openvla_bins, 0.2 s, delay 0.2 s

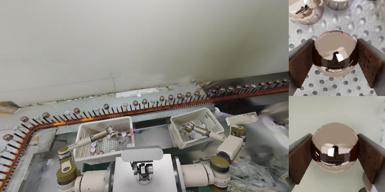R 448 416 1397, -2 51 86, 96 -22 16, 52. L -259 503 1350, 7 50 86, 98 11 -15, 52. Camera 1379, -3 -67 -74

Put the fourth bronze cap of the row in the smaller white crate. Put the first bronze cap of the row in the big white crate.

128 128 128 128 128 128 218 128 128 128 128 127 128 219
